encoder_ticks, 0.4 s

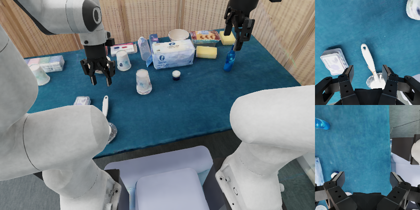R joints 1 -41 0 -154 1 111 46, 323 -245 306, -3 1 -100, -100 1 3, 85. L joints 9 3 -13 -141 2 125 -32, 388 223 124, -33 4 -94, -31 -95 7, 55. Camera -201 38 664, 63 -4 -78, -10 -99 -3
2055,1586,2053,301,2058,3315,2569,85,2155,2082,1895,442,2069,3467,1680,55

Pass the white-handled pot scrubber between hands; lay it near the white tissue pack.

2055,1586,2053,301,2058,3315,2569,85,2157,2164,1902,471,2080,3486,1552,55
